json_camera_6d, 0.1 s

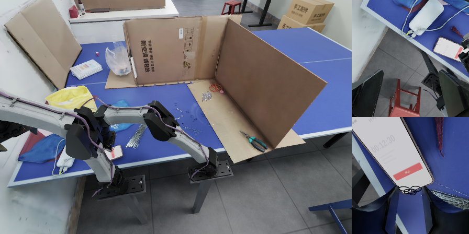R -333 152 841, -31 61 73, 10 -75 66, 36. L -526 74 555, -38 27 88, 71 -53 47, 87. Camera 793, 0 -67 -75
{"right": {"position": [-0.333, 0.152, 0.841], "rotation": [-0.946, -0.276, -0.167, 0.102, -0.747, 0.657], "gripper": 0.036}, "left": {"position": [-0.526, 0.074, 0.555], "rotation": [-0.594, -0.804, -0.013, 0.708, -0.530, 0.466], "gripper": 0.087}}

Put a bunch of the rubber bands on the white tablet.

{"right": {"position": [-0.332, 0.172, 0.856], "rotation": [-0.963, -0.224, -0.151, 0.068, -0.742, 0.667], "gripper": 0.032}, "left": {"position": [-0.526, 0.074, 0.555], "rotation": [-0.593, -0.805, -0.013, 0.710, -0.530, 0.464], "gripper": 0.087}}
